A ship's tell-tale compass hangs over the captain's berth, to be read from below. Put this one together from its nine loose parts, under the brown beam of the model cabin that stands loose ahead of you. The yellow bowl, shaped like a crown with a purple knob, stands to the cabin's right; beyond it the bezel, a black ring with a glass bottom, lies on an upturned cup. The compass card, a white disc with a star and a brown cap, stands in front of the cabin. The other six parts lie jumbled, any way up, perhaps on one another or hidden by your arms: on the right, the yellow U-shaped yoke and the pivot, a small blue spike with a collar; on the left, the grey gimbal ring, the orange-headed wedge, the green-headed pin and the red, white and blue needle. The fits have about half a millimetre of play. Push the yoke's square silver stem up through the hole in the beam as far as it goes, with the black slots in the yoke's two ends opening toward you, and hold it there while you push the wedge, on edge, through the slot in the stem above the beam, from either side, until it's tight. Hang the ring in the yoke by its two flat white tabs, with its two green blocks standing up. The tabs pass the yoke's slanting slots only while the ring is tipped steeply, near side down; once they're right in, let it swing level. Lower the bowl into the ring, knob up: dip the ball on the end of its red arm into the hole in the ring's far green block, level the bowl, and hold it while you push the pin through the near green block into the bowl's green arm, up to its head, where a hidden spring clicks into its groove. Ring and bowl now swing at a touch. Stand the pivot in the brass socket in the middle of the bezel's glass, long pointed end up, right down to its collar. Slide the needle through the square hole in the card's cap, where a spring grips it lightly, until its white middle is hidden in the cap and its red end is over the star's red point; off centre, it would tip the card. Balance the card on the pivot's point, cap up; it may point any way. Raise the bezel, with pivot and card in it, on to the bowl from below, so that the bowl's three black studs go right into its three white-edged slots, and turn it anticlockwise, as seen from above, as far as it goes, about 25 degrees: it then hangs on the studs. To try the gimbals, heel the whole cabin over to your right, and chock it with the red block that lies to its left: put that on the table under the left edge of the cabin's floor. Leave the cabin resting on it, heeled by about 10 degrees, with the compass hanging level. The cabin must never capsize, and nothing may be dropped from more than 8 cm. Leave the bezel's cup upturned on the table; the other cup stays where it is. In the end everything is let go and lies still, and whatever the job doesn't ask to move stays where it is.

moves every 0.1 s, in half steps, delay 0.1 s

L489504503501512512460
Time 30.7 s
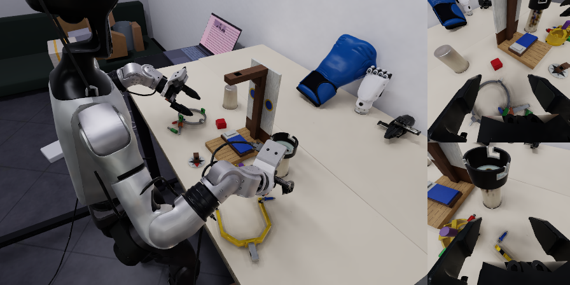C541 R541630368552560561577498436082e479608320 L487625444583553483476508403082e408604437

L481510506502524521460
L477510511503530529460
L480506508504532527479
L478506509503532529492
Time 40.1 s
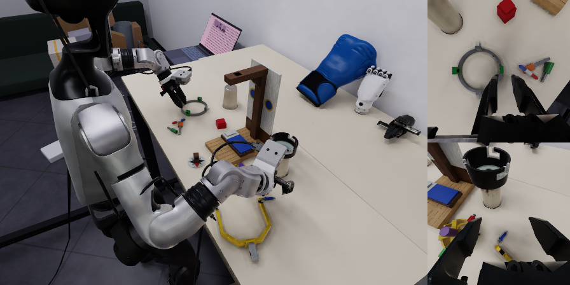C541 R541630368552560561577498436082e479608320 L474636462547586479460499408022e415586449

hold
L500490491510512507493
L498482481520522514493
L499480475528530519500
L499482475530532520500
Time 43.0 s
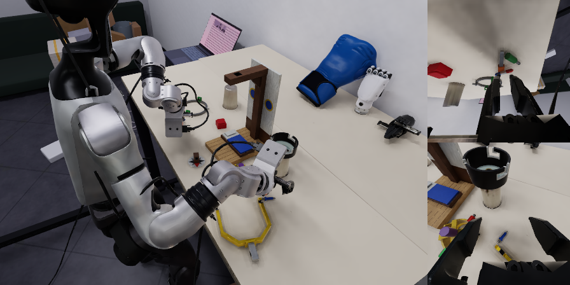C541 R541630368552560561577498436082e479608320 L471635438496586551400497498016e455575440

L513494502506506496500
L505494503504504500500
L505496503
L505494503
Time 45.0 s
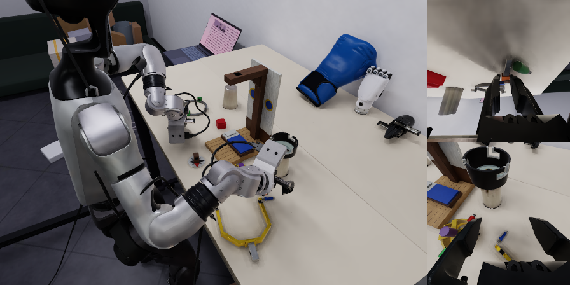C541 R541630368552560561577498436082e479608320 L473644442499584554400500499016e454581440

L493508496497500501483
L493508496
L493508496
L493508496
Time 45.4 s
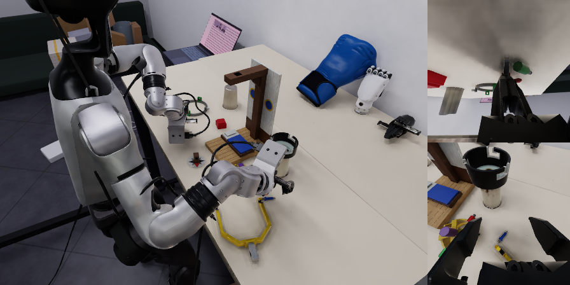C541 R541630368552560561577498436082e479608320 L473644442500584554400500499000e454581440

L493506496
L493494496
L493482496
L495470497
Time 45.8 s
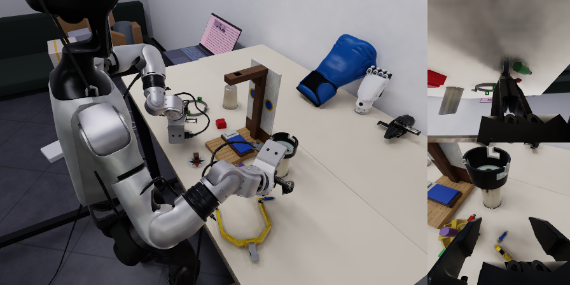C541 R541630368552560561577498436082e479608320 L472643441499585553400499499000e454580440

L502462501
L501474503
L499486502
L501492503
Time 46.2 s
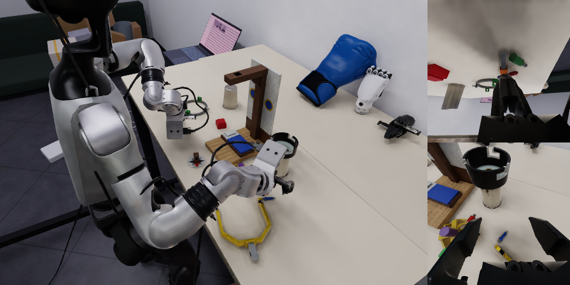C541 R541630368552560561577498436082e479608320 L472639441499585552400499500000e454577441

L501492503
L503494504
L503494504
L503496504
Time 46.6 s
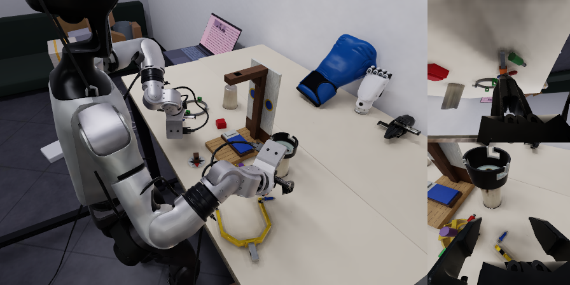C541 R541630368552560561577498436082e479608320 L472639441499585552400499500000e454577441

L501496503
hold
hold
hold
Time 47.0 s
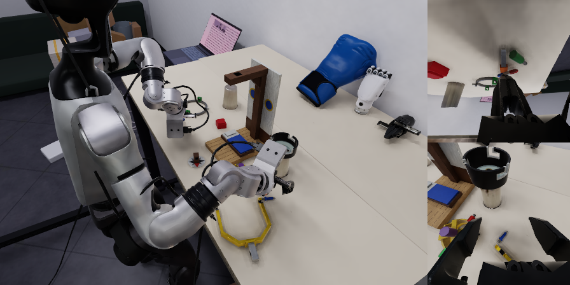C541 R541630368552560561577498436082e479608320 L472638442499585553400500499000e453576441

hold
L501492494492496503521
L501482489483492503521
L505476482476490503514
L507476477474492502500
L508484479481496502500
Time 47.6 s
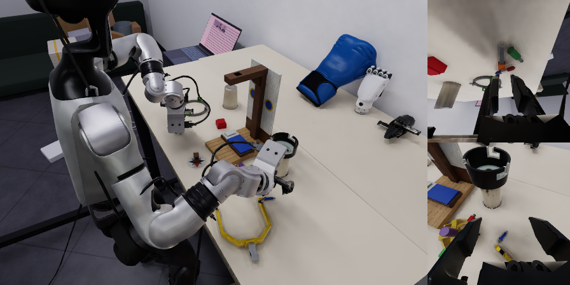C541 R541630368552560561577498436082e479608320 L472635441494589545400497493020e451574443

L507492486489500499500
L506498492
L505498496
L505498496
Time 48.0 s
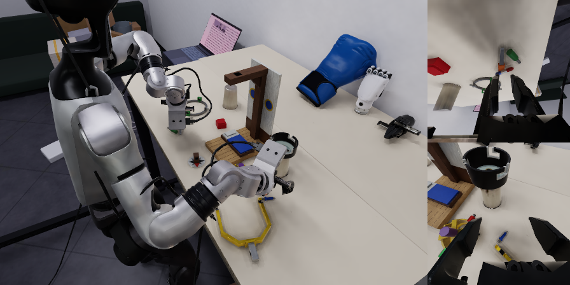C541 R541630368552560561577498436082e479608320 L472634439493591540400496492020e450573444

L505500496
L504500497
hold
hold
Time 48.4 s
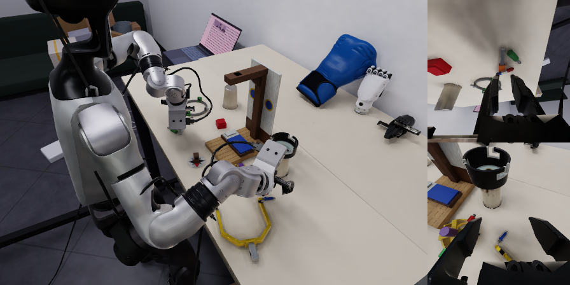C541 R541630368552560561577498436082e479608320 L473634439494592539400496492020e449573445

hold
L501520507490498497500
L501542512479494492500
L498552513482494495500
L501550507490500497500
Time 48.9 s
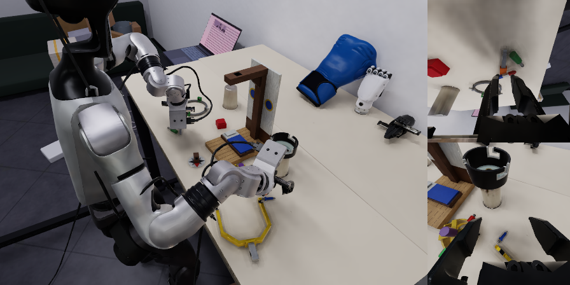C541 R541630368552560561577498436082e479608320 L473638441495594533400499490020e446575446

L501530503
L497524501
L497520501
L495518502
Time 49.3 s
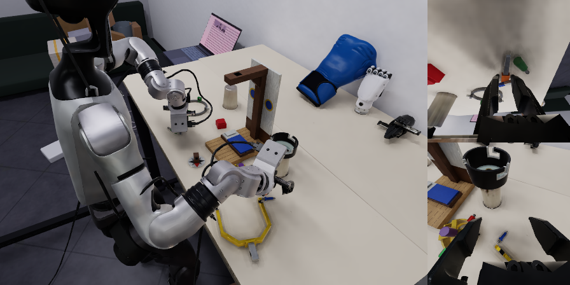C541 R541630368552560561577498436082e479608320 L473643442497595531400500490020e444578447

L494512499
L494508499499500502480
L492508498499500502480
L492508498499500502492
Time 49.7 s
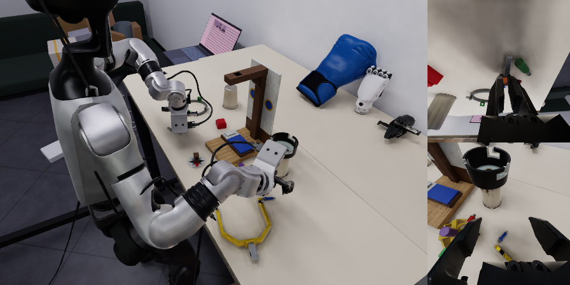C541 R541630368552560561577498436082e479608320 L473644442497595531400500491004e444579447

L494508499
L496506498
L496506498
L496492500
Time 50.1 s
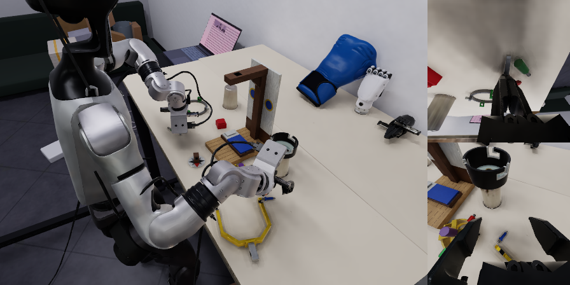C541 R541630368552560561577498436082e479608320 L473644442497595531400500490000e444579447

L496480498
L496470498
L504460500
L506470501
L504482500
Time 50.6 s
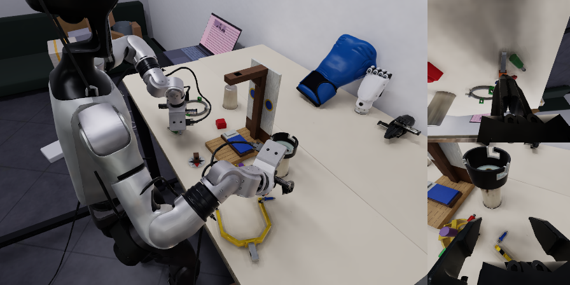C541 R541630368552560561577498436082e479608320 L472640441496595531400498491000e443577447

L504490500
L506490501
L507490504
L508490502
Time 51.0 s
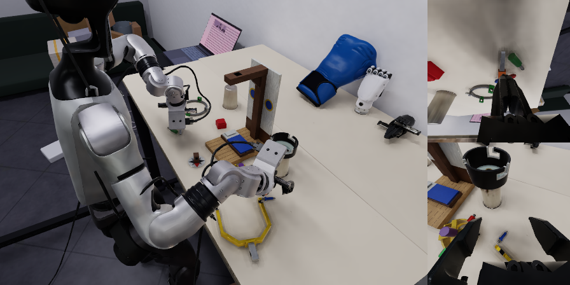C541 R541630368552560561577498436082e479608320 L472639441496595530400499491000e443576448

L506492501
L502496501
hold
hold
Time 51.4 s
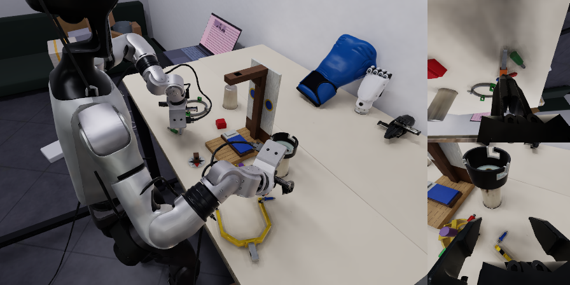C541 R541630368552560561577498436082e479608320 L473639441496595531400499491000e442575448

hold
L502494505485500499521
L499488511470502498521
L499486511459506497514
L496492503453508499500
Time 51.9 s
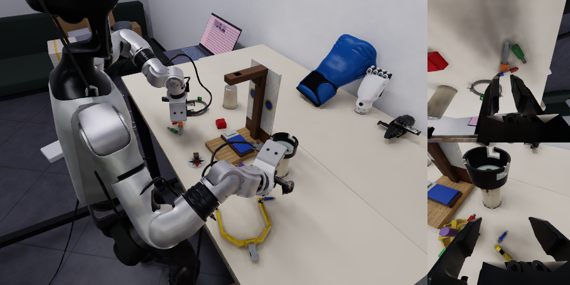C541 R541630368552560561577498436082e479608320 L473636444498598522400500490019e438573450

L496498494468506502500
L497504492481504502500
L496508491492502503500
L493510496
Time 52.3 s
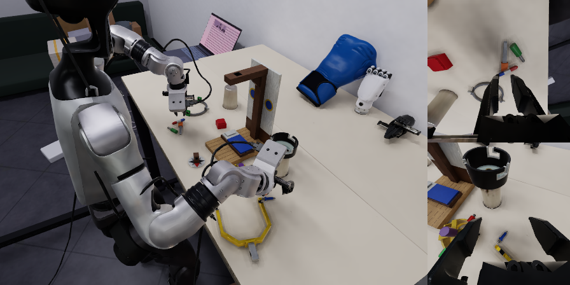C541 R541630368552560561577498436082e479608320 L473634444499600506400500494020e432570451

L492510498
L490510497
L494506499
L496504498
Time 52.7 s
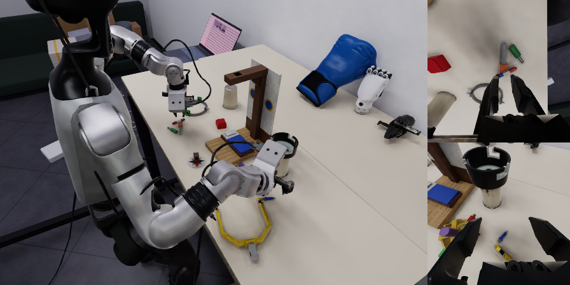C541 R541630368552560561577498436082e479608320 L473635444499600505400499493020e432571451

hold
hold
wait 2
L500514504502484501500
L503528508502470501500
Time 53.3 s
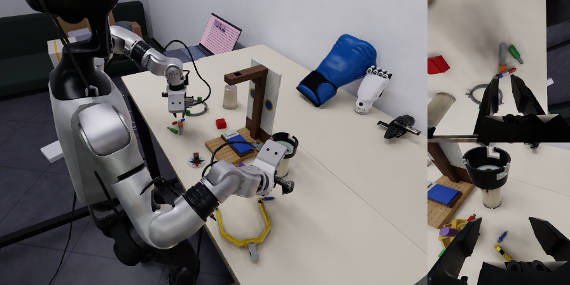C541 R541630368552560561577498436082e479608320 L472636444498600505400498492020e432572451

L503540508502474501500
L503540508500486500500
L502526505
L501520503
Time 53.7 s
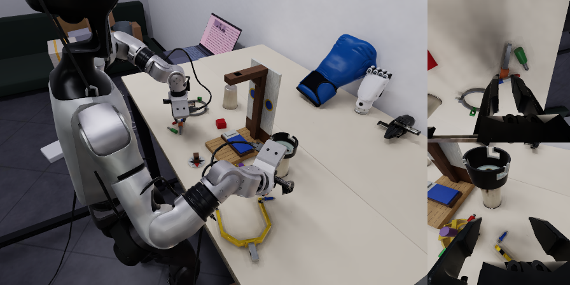C541 R541630368552560561577498436082e479608320 L473642445497600505402498479020e434575451

L498520499
L498516499
L497510501
L496510498502502501479
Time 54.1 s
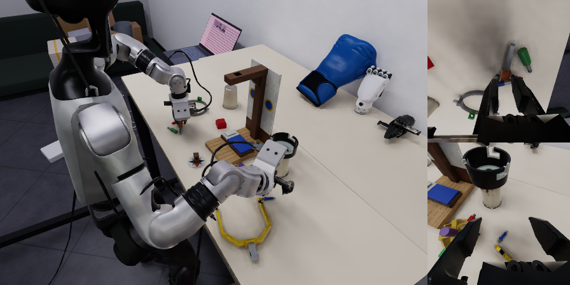C541 R541630368552560561577498436082e479608320 L473644445497600504402498479020e434576451

L496510498502502501479
L498506499503502499491
L498504499
L499504497
